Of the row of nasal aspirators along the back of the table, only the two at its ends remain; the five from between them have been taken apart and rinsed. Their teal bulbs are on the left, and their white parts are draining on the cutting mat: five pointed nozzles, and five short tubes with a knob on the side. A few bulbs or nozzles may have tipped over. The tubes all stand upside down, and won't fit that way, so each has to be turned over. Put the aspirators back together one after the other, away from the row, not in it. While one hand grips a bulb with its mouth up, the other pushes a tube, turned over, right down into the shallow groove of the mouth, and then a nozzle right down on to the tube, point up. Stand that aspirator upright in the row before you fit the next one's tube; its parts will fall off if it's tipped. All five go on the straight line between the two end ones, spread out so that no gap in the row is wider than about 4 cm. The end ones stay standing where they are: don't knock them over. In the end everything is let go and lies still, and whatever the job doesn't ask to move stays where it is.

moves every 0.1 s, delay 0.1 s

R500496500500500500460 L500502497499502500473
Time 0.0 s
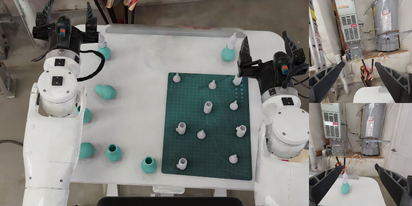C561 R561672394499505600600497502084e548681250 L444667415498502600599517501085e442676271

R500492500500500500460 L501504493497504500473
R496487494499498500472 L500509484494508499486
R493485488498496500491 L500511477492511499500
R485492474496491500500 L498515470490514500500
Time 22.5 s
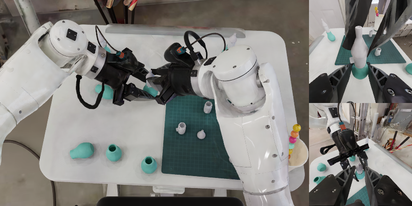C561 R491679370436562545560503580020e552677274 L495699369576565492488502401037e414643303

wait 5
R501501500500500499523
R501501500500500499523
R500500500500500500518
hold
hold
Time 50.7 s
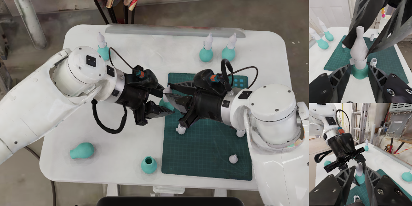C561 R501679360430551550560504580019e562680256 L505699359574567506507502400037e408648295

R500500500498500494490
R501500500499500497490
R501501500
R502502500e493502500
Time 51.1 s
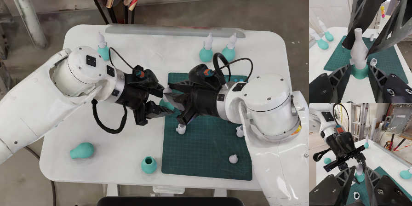C561 R501679360432555549560503580019e564679260 L505699359574567506507502400037e408648295

R501502500e492502499
R501502500
R501502500
R501502499
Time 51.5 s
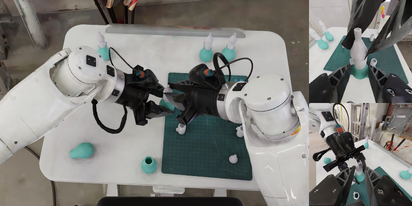C561 R501680360432555548560503580019e563679260 L505699359574567506506502400037e408648295

R501502499
R501502500
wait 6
R501501500499500499523
R501501500499500499523
R500500500500500500518
R499498500
R499498500
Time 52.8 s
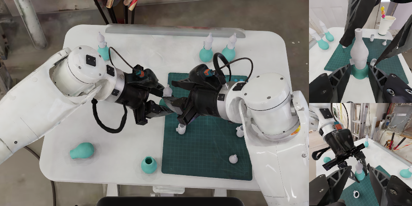C561 R502680360433556548560503580041e563679260 L505699359574567506507502400037e408648295

R499498500
R499498500
R501498498
R503497497
R510499493
R515501489501501500500
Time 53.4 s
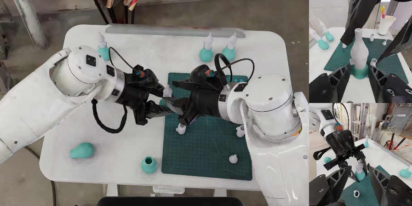C561 R503680359432556548560503580041e563680257 L505699359574567506507502400037e408648295

R519514484501506500500e491505463
R519525479501510500500e480505446
R515538477501513502500 L500500500499499501490
R512546477501514502500
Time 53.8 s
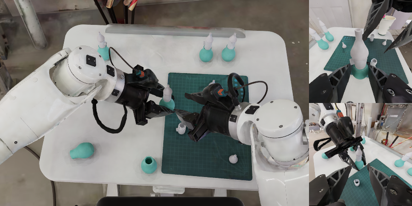C561 R510688353439553559570500572041e558680242 L505699359574568506507501400037e408648295

R508540479499511501500 L503500509500494500490
R505528484499508501500 L504502518501488500490
R502513493500504500500 L508503529501479499490
R500506496 L511504539500472499490
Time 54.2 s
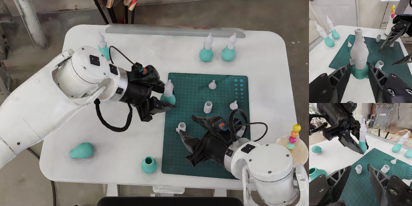C561 R513700347446553566578501563041e550678226 L506700368571568521526502403037e412652294

L514505544500468498490
L515505548501465498490
L514507548500464498490
L516507546499464498490
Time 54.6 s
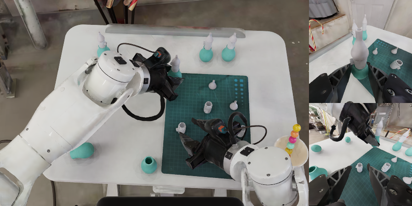C561 R513700347446553566578501563041e549678225 L512702388552566554570504429037e429662293

L514508544499466498490
L516508540500469497490
L510510530499477498490
L509511520499485499490
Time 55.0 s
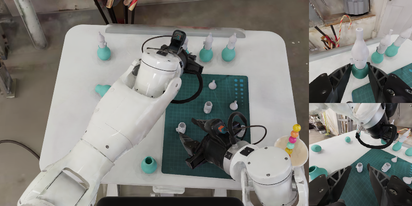C561 R513700347446553566578501563041e549678225 L517705405525565571594502465037e454666293

L501511512500492500490
L501512503
L497509501
L499506501
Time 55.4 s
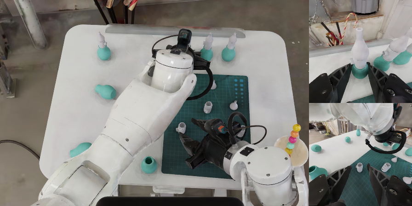C561 R513700347446553566578501563041e549678225 L517709408520565573596502472037e461664295

L499504501
L500502500
hold
hold
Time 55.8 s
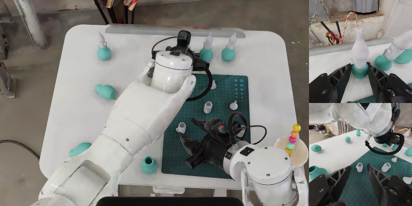C561 R513700347446553566578501563041e549678225 L517710408520565573596502472037e461664295

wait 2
L499501500500500500514
L499500500500500500510
L499499498500500500508
L498499496
L495496489
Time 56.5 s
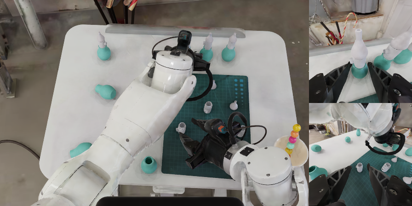C561 R513700347446553566578501563041e549678225 L518709407520565573596502472047e460665293

L493494482
L492491472500501500500
L489490464500503500500
L486491455500507500500
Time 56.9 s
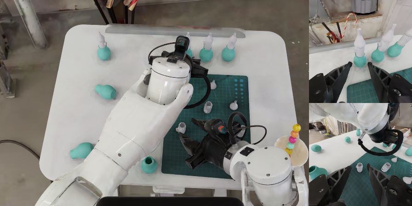C561 R513700347446553566578501563041e549678225 L514705397521565573595502470047e454670285

L484493448500510500500
L482496443500513500500
L480497440500516500500e435501467
L478497438500516500500e429492469
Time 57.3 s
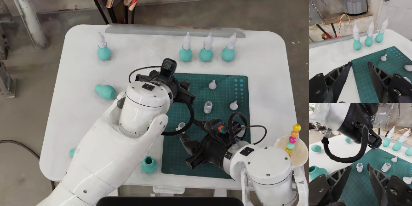C561 R513700347446553566578501563041e549678225 L507702375535565567588501453047e435674272

L478495438501516501500
L480495438500516501500
L480496438500516500500
L479496439500516500500
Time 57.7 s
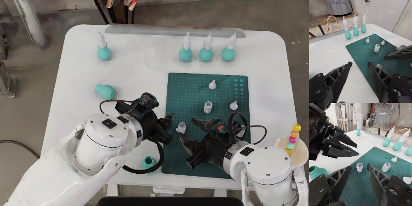C561 R513700347446553566578501563041e549678225 L499699350551563558574502433047e409665260

L478497438500516501500
L480497445500514501500e452448479
L482499452499512501500e461449485
L488500468499508501500
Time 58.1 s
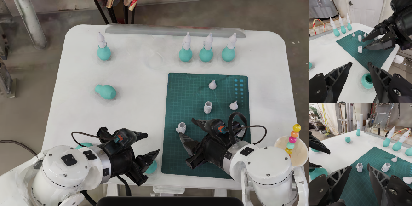C561 R513700347446553566578501563041e549678225 L491697329562563547559502419047e391649252

L492501480499505501500
L497500491
L498500497
hold
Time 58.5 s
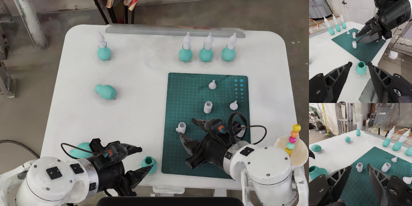C561 R513700347446553566578501563041e549678225 L489697324563564544556502417047e386641250

hold
R499503502 L501503500500500500511
R498507503 L503507500500500500511
R496513506 L505515502500500500506
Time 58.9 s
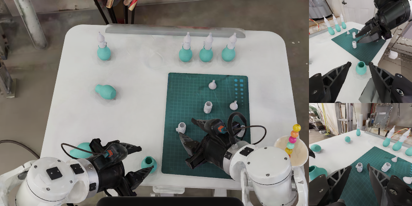C561 R512701347447553566578500563041e549678225 L490698324563564544556502417056e386643250

R495517508 L507520504
R494518508 L507523505
R493518508 L508522505
R495514506 L506518504
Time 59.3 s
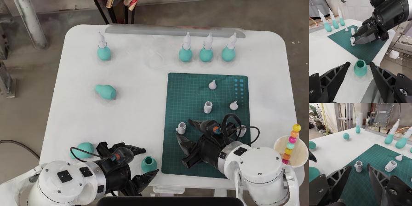C561 R511708350447553566578500563041e548678227 L493707326563564544556503417057e390648250

R496509504 L504512503
R498504503 L502507502
R498502502 L501504501
L501502500
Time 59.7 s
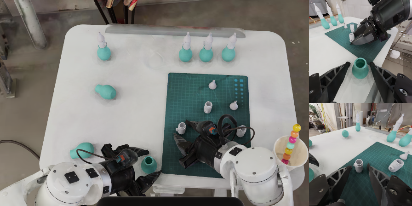C561 R510711351447553566578500563041e547679228 L494710326563563544556502417057e392651251

hold
hold
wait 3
R500500500500500501460 L500500501500500500460
R500500500500500501460 L500500501500500500460
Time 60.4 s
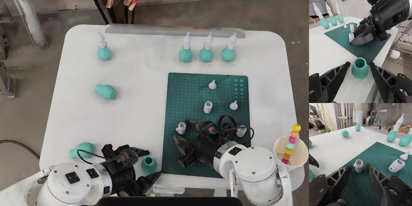C561 R509711352446553566578501563027e547679228 L494711326563563544556502417043e392652251

R501500500500500500474 L500500500500500500460
R500500500500500500479 L500500500500500500463
R500500500500500500479 L500500500500500500463
R500500500500500500479 L500500500500500500463
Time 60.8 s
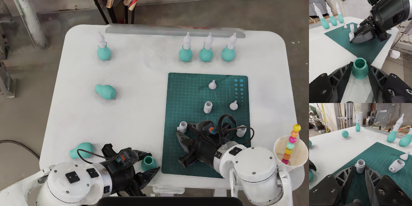C561 R509711352446552566578501563021e547679228 L494711327563563544556502417037e392652251

hold
hold
hold
R500500499500500500482
R500500499500500500483
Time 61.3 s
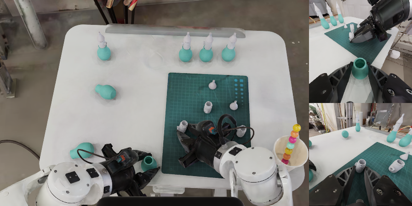C561 R509711352446552566578501563018e547679228 L494711327563563544556502417037e392651251

R500500500500500500483
R500496499 L500496499
R500492499 L500493499
R498483499505495498490 L499484501500501500490
R497477499510491495490 L498478503
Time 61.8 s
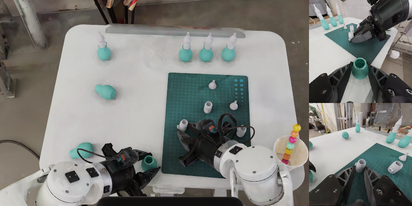C561 R509707352445551566576498565018e549679229 L494708326564564543555501417037e391650252

R495471500518485490490 L497472508501505501490
R491468499524479487490 L495471509501508501490
R490468498528478485490 L492471515501508500490
R490468499531478485490 L491473515501509500490
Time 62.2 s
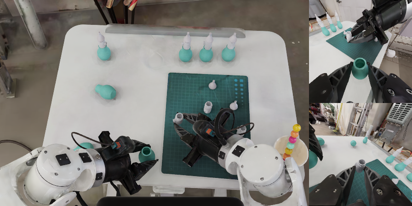C561 R506695352436540565553463576018e559678230 L493697328568564536547501412037e388646256

R490469499533479485490 L489474517502509501490
R491470500534481485490 L489474517501509501490
R490471498534483485490 L490474517501510501490
R490470499535484486490 L490474518502510501490
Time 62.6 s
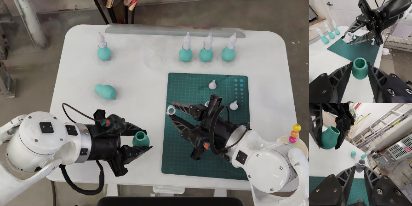C561 R500679351423522560516415551017e572677235 L489686334573564524530501405037e386641263

R489469499536485487490 L490474518502509501490
R490470500537487487490 L490474517501509501490
R489470499538489488490 L490475517501509500490
R489470499538491490490 L491474518501509500490
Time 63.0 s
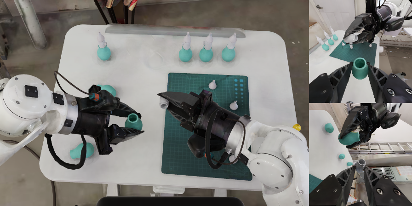C561 R496667351416508554494400504017e577676240 L486677339575565514518501402037e387638270

R489470499538493491490 L492474516501509500490
R490469499539494491490e517494521 L493473517501509500490
R489469499540495492490e519492524 L492474516501510500490
R489470499541497492490 L492474516501510500490
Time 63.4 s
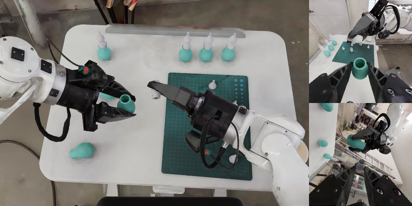C561 R492654351412490546482417447017e580674248 L483668344576565502503501400037e389636278

R489470499541499493490 L493475516501509500490
R489469499540500494490 L496475515501508500490
R489469499540502496490 L501478511501506500490
R489468500541504497490 L506481508501504500490
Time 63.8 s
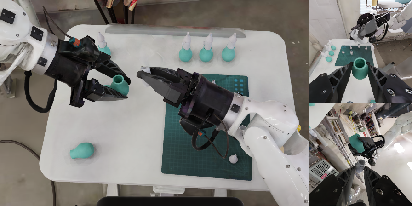C561 R487641350410474536475465410017e582673257 L481659349576565494491501400037e392634287

R489473500536505498490 L510487503
R489476500531505499490 L512490501e501490507
R490487501521503500490 L510494499e498489504
R492495502512502501490 L505496499
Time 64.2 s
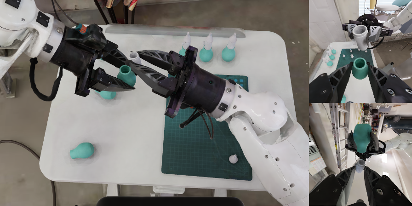C561 R483632350411462527468509406017e579673263 L486654349576565492489501401037e394632291

R494502502505501500490 L502498500
R496504501e500499504
R498503501
R499502501 Le497492500
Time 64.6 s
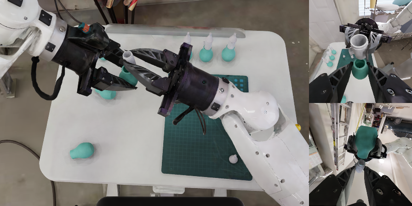C561 R481633350411461525467513406017e578673265 L486654349575565492489501401037e394630291

Le496491499
hold
hold
hold
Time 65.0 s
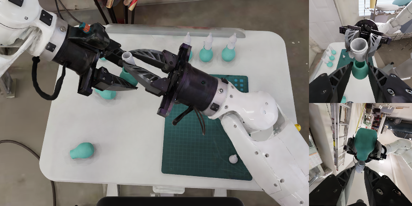C561 R481633351411461525467513406017e578673265 L486654349576565492489501401037e393629291

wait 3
R498502501
R496504501
R495504501
R496503501
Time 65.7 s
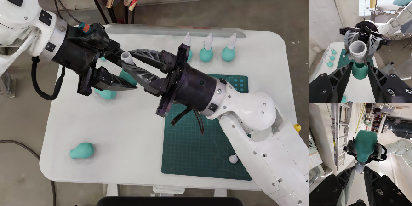C561 R480634351412461526467513406017e577674266 L486654349576565493489501401037e393629291

R497503501
R497503501
R498503500
R498503500
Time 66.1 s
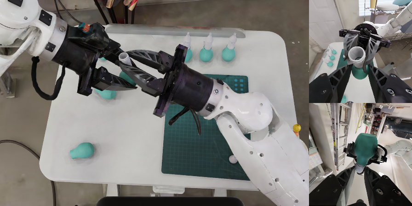C561 R479635351412461526467513406017e576674266 L486654349576565493489501401037e393629291

R500503500501500503490
R501503499502500506490
R503504499502500509490
R503504499501500510490
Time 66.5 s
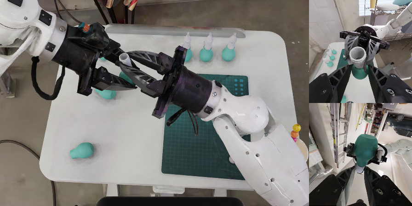C561 R480635351415453524466514407017e573675266 L486654349576565493489501401037e393628291

R502505500500499508490
R502505500501499506490
R501503500501500503490
R500503501
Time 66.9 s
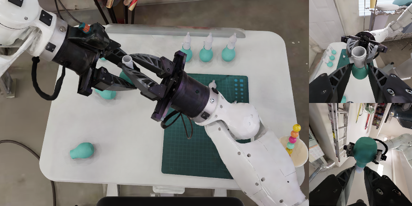C561 R481636351420444522465513407017e570676265 L486654349576565493489501401037e393629291

R500502500
R500502500
R500503500
R500503500
R500502500
R500502500
R500502500
R500503500
R500503500
R500502501
R500502501
R500502500
R500502500
R500502500
R500503500
R500503500
R500502501499500500521
R500502501499500500521
R500502500499500500516
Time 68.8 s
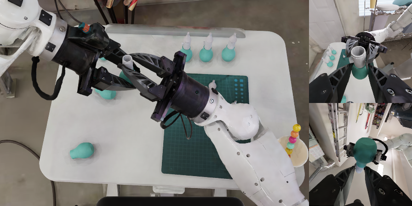C561 R481636351420445523465512407035e570677265 L486654349576565493489502401037e393629291

hold
hold
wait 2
R502499499
R504498499
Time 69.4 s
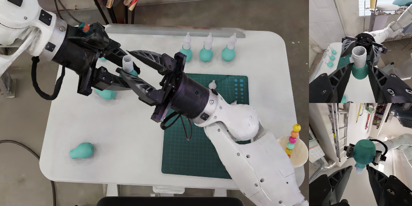C561 R481637351420445523465512407037e570676265 L486654349576565493489501401037e393629291

R511496498499499500500 L501501500
R518493497497498499500 L501502501
R524488501490494497500 L503507503500498500490
R527483503483490496500 L505511505e500499500
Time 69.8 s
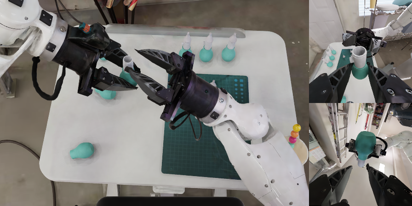C561 R487634351418448524470503405037e576674264 L487655350576565494490502400037e393629292

R530483510475487494500 L507516505500497500490e501501501
R530486516468485493500 L507518508500496500490
R532496520466486493500 L508520507500496500490
R532506522464487493500 L508521508500496500490
